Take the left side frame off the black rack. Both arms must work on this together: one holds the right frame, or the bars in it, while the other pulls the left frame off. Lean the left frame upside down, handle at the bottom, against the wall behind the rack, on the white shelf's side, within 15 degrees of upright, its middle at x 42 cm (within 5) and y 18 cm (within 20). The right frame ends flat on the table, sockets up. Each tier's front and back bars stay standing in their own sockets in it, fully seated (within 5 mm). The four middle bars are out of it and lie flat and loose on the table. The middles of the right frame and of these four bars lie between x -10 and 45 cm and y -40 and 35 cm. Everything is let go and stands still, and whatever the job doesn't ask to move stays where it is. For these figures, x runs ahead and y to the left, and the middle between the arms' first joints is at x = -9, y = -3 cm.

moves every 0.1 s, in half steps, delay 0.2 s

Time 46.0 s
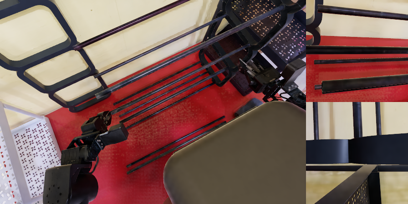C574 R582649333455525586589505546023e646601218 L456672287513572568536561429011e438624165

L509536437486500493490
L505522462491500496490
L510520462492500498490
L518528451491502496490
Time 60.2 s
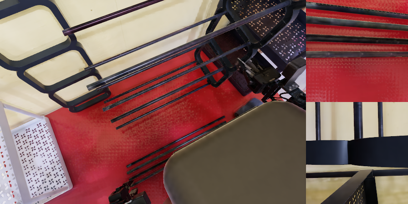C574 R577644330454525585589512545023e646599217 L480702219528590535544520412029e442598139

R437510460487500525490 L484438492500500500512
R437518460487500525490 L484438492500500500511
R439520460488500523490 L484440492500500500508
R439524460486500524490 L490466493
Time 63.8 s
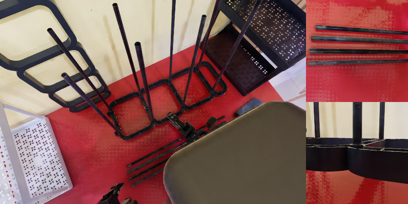C574 R518703293436532570520595475031e614635223 L475683218528590535544520413049e444582132

R494508481477490475505
R496506480479490478505e516500522
R496504482484490483500e513500522
R501502480491494491500
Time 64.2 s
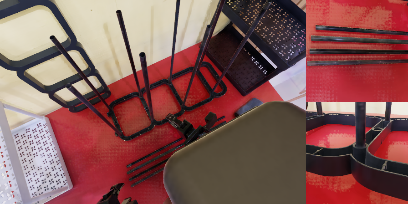C574 R518706290441555559539583461035e617634225 L475683218528590535544521413049e445582132

R504498479
R508502475
R509504473 Le512506495
R507500477 Le513506493
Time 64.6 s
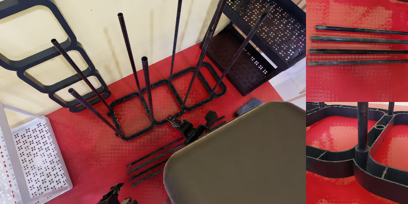C574 R520705289443561555544579457037e619634227 L475683218528590535544521413049e445582132

R507496477
R517474471
R525454463
R529452461
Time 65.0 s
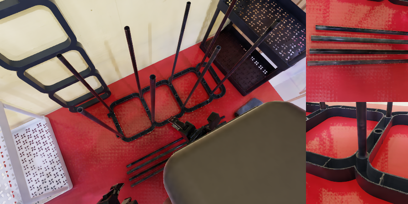C574 R522703286443561555544579458037e622631225 L475683218528590535544521413049e446583131

R531450469
R534446477
R535450484
R523470485
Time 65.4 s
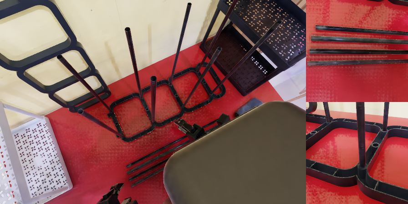C574 R528692282443561555544579458037e630625223 L475683218528590535544521413049e446583131

R518478487 Le512506495
R518476491 Le513506493
R517478493
R515484492e515478492
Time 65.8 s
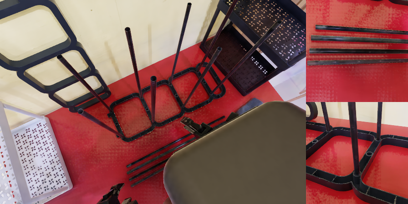C574 R532684282443561555544579458037e636619223 L475683218528590535544520412049e447583131

R512488490e512480490
R510492489
R507494490
R506494492
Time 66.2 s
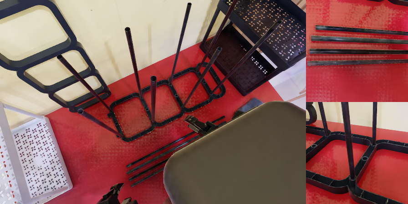C574 R535679282443561555544579458037e639615223 L475683218528590535544521413049e448583130

R506494492
R506494492
R504498491 Le512506495
R503502490 Le512506495
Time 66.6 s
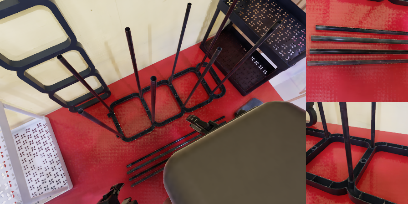C574 R537676282443561555544579458037e641613224 L475683218528590535544521413049e448583130

R500506491
R500506491
R500506491
R500506491
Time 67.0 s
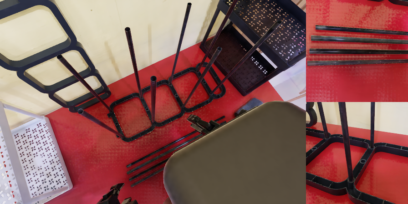C574 R537676282443561555544579458037e642612224 L475683218528590535544520413049e449584130

R500506491
R499506493
R499504493
R500502496
R499502497
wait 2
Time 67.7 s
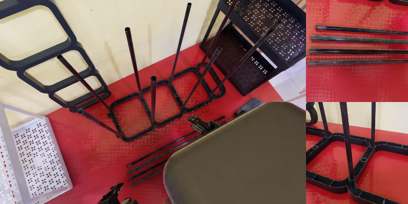C574 R537677282443562554544579457037e642612224 L475683218528590535544520413049e449584130

hold
hold
hold
hold
